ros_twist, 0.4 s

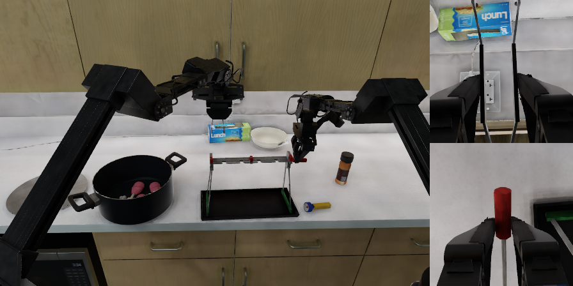R 590 -262 109, 5 0 -100, -100 8 -5, 14. L 646 8 285, 67 -1 -74, 2 100 0, 31. Camera -189 44 591, 88 -3 -47, -3 -100 0

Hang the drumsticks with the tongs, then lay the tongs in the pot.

right_twist: {linear: {x: 0.000, y: 0.000, z: 0.000}, angular: {x: 0.00, y: 0.00, z: 0.00}}
right_gripper: {position: 0.000}
left_twist: {linear: {x: 0.002, y: 0.027, z: 0.003}, angular: {x: 0.00, y: 0.00, z: 0.00}}
left_gripper: {position: 0.028}
